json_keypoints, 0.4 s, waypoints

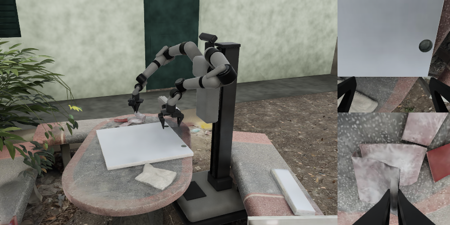R 379 -364 78, 2 0 -100, 85 -52 1, 8. L 301 176 163, -1 -1 -100, -100 1 1, 90. Camera 854 1707 839, -31 -89 -34, -94 33 0
{"right": {"points": [377.3, -364.8, 198.1, 367.2, -357.1, 77.9, 391.4, -371.9, 78.2]}, "left": {"points": [302.0, 177.0, 282.8, 246.5, 176.4, 163.2, 356.0, 175.6, 162.5]}}

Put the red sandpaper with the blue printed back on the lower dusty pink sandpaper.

{"right": {"points": [410.8, -384.1, 159.0, 403.7, -378.9, 38.9, 420.8, -389.3, 39.1]}, "left": {"points": [301.1, 175.0, 281.8, 245.6, 174.4, 162.2, 355.0, 173.6, 161.5]}}
